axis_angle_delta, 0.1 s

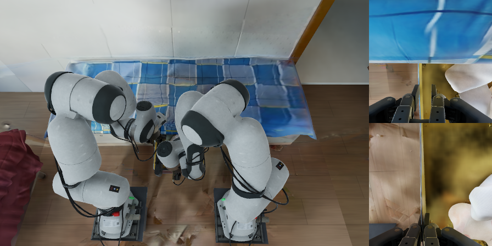R 178 -4 51, 2 -15 -99, 100 -1 2, 4. L 321 133 93, -9 -4 -100, -1 -100 4, 22. Camera -163 -43 1238, 48 1 -88, 2 -100 -1

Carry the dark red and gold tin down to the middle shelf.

right position: 0.0 0.0 0.0; rotation: -0.98 -0.11 -0.15 0.1; gripper: 0.0
left position: -1.2 2.5 5.3; rotation: 0.39 -0.90 0.19 1.9; gripper: 2.2
